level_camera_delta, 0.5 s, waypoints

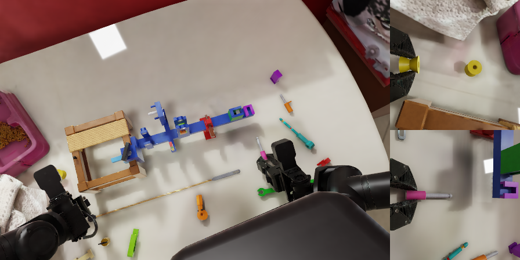R 228 927 138, -14 86 49, 94 -4 34, 15. L -359 882 -14, -35 93 8, 80 26 54, 21. Camera 942, 0 97 24, 100 0 0

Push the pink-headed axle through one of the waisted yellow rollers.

R506483500499500498485 L500500500500500500479
